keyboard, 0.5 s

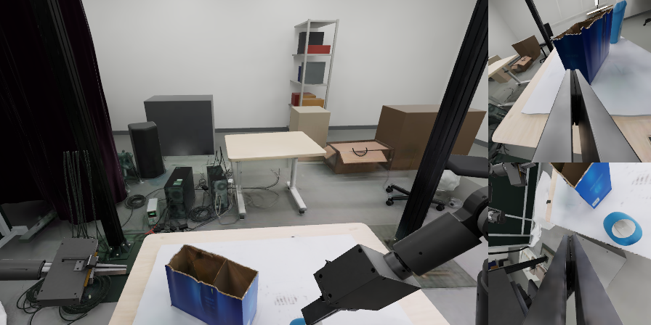R 114 401 252, -64 77 6, 74 59 33, 0. L -343 541 464, 92 30 26, 17 29 -94, 0. Base. Head 0 24. Camera 685, 0 42 91, 100 0 0

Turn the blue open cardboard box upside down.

B 25 4 -0.1
